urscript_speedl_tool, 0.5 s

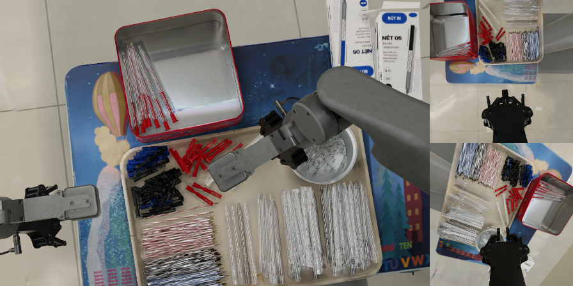R 89 1084 164, -21 98 -5, -57 -8 82, 18. L -234 1092 59, 37 93 7, 19 0 -98, 0. Camera 1198, 0 99 15, 100 0 0

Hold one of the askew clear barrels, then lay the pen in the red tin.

speedl(in_tool([0.019, -0.008, 0.152, 0.20, -0.08, -0.33]), a=5) # right
rq_move(197) # right
speedl(in_tool([0.000, 0.001, 0.000, 0.00, 0.00, 0.00]), a=5) # left
rq_move(255) # left
